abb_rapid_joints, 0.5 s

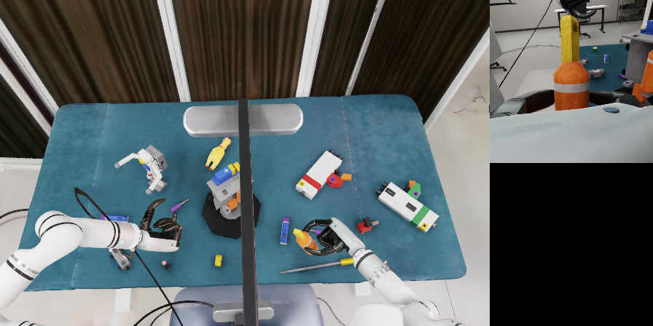R joints -14 -68 40 -120 -108 24 42, 282 -175 222, -1 99 -15, 100 -1 -8, 36, tips -10 96 123, -26 125 149, -24 69 86, -40 74 74, -55 78 62. L joints -19 -57 -88 -113 -118 64 -12, 366 176 302, 93 -29 -22, -32 -37 -87, 52, tips -11 87 130, 2 133 152, 10 72 83, 28 75 80, 45 79 71. Camera -43 0 1238, 49 -2 -87, -6 -100 -1
T_ROB_R: MoveAbsJ [-13.5,-67.8,40.4,-119.7,-108.0,23.8,42.5], vmax, fine, tool0;
T_ROB_R: g_MoveTo 35.8;
T_ROB_R: Set_thumb [-10.0,96.0,123.0];
T_ROB_R: Set_index [-25.8,124.5,149.2];
T_ROB_R: Set_middle [-23.8,68.8,85.9];
T_ROB_R: Set_ring [-39.5,74.4,73.5];
T_ROB_R: Set_little [-55.4,77.6,62.1];
T_ROB_L: MoveAbsJ [-19.3,-56.7,-87.7,-112.6,-117.9,64.0,-12.3], vmax, fine, tool0;
T_ROB_L: g_MoveTo 52.3;
T_ROB_L: Set_thumb [-11.3,87.2,129.8];
T_ROB_L: Set_index [2.5,132.8,151.7];
T_ROB_L: Set_middle [10.2,72.4,83.3];
T_ROB_L: Set_ring [28.4,75.3,79.8];
T_ROB_L: Set_little [45.0,79.3,70.7];

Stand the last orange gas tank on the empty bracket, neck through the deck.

T_ROB_R: MoveAbsJ [-0.5,-68.3,32.9,-113.9,-116.8,34.3,60.5], vmax, fine, tool0;
T_ROB_R: g_MoveTo 0.0;
T_ROB_R: Set_thumb [-10.1,96.0,123.1];
T_ROB_R: Set_index [-25.8,124.2,149.1];
T_ROB_L: MoveAbsJ [-12.6,-63.6,-92.3,-119.5,-123.2,60.2,-15.5], vmax, fine, tool0;
T_ROB_L: g_MoveTo 62.7;
T_ROB_L: Set_index [2.4,133.9,151.8];
